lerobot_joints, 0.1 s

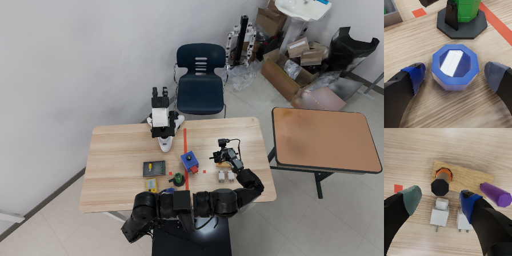R joints 33 45 -42 87 56 -18 -57, 339 -212 127, 32 5 -95, 14 -99 -1, 46. L joints 17 -27 46 64 -26 12 -40, 167 104 14, 83 -37 -41, -41 -91 0, 67. Camera -182 -38 1380, 51 0 -86, -4 -100 -2
{"right_j1.pos": 33.0, "right_j2.pos": 45.3, "right_j3.pos": -42.4, "right_j4.pos": 86.5, "right_j5.pos": 56.5, "right_j6.pos": -17.9, "right_j7.pos": -57.4, "right_grip.pos": 46, "left_j1.pos": 17.5, "left_j2.pos": -27.2, "left_j3.pos": 45.6, "left_j4.pos": 64.1, "left_j5.pos": -25.5, "left_j6.pos": 11.8, "left_j7.pos": -39.6, "left_grip.pos": 67}

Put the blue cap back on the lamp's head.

{"right_j1.pos": 32.9, "right_j2.pos": 45.8, "right_j3.pos": -41.9, "right_j4.pos": 87.6, "right_j5.pos": 56.7, "right_j6.pos": -18.8, "right_j7.pos": -57.6, "right_grip.pos": 46, "left_j1.pos": 17.3, "left_j2.pos": -27.3, "left_j3.pos": 45.7, "left_j4.pos": 64.0, "left_j5.pos": -25.2, "left_j6.pos": 11.5, "left_j7.pos": -39.6, "left_grip.pos": 27}
